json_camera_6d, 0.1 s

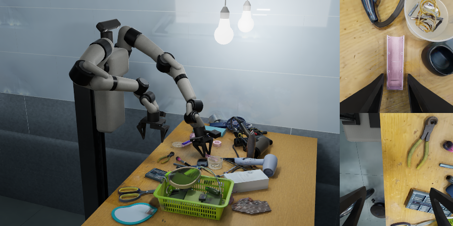R -76 116 1743, -2 94 34, 94 14 -31, 89. L 171 193 1813, 26 96 7, -70 24 -67, 34. Camera 823, 0 -94 -34
{"right": {"position": [-0.076, 0.116, 1.743], "rotation": [0.343, -0.315, 0.885, 0.939, 0.139, -0.315], "gripper": 0.089}, "left": {"position": [0.171, 0.193, 1.813], "rotation": [0.661, -0.127, -0.740, -0.702, 0.242, -0.669], "gripper": 0.034}}

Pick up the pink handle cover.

{"right": {"position": [-0.076, 0.116, 1.743], "rotation": [0.343, -0.315, 0.885, 0.939, 0.139, -0.315], "gripper": 0.089}, "left": {"position": [0.171, 0.194, 1.814], "rotation": [0.660, -0.125, -0.741, -0.704, 0.243, -0.668], "gripper": 0.028}}
